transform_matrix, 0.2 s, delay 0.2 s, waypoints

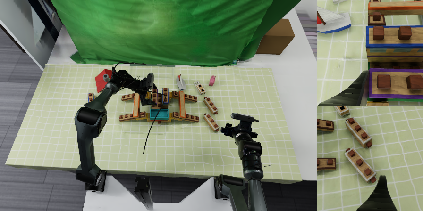R 240 -333 166, 65 -11 -75, -13 -99 3, 56. L 415 47 112, 2 -69 -73, -100 -1 -1, 95. Camera -83 -6 977, 45 3 -89, 5 -100 0
right matrix: 0.751 -0.133 0.647 0.240 -0.084 -0.991 -0.106 -0.333 0.655 0.025 -0.755 0.166; gripper: 0.056
left matrix: 0.005 -1.000 0.015 0.415 -0.728 -0.014 -0.685 0.047 0.685 -0.008 -0.728 0.112; gripper: 0.095

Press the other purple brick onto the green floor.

right matrix: 0.741 -0.131 0.659 0.242 -0.088 -0.991 -0.099 -0.332 0.666 0.015 -0.746 0.169; gripper: 0.057
left matrix: 0.020 -0.999 0.027 0.418 -0.722 -0.033 -0.691 0.046 0.692 -0.005 -0.722 0.106; gripper: 0.055
